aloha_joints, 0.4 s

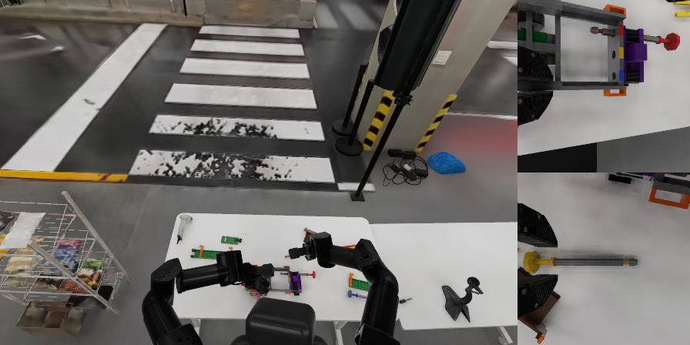R joints -87 -30 129 -76 -27 27 20, 577 -241 68, 38 1 -92, 91 20 37, 33. L joints -66 36 -97 -100 38 38 -26, 380 -9 87, -2 -51 -86, -100 4 0, 12. Camera -95 78 1398, 69 -4 -72, -2 -100 3
[-1.154, 0.626, -1.692, -1.743, 0.666, 0.655, -0.457, 0.12, -1.517, -0.529, 2.256, -1.322, -0.469, 0.472, 0.346, 0.32]

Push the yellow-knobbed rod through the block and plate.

[-1.154, 0.626, -1.692, -1.743, 0.666, 0.655, -0.457, 0.00, -1.443, -0.470, 2.248, -1.178, -0.456, 0.403, 0.341, 0.32]
